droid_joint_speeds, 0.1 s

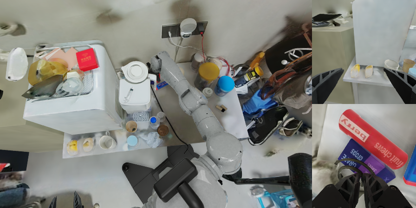R joints -30 -68 61 -32 135 3 -73, 613 -299 32, 25 13 -96, -97 7 -24, 6. L joints 125 -77 -163 -123 -27 29 -77, 252 407 258, 89 -37 -25, -38 -92 -1, 79. Camera 124 19 1033, 28 -21 -94, -61 -79 0

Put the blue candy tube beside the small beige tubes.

[-0.06, 0.04, 0.01, -0.09, 0.01, -0.01, -0.03, 1.00, 0.00, 0.00, 0.00, 0.00, 0.00, 0.00, 0.00, 0.00]
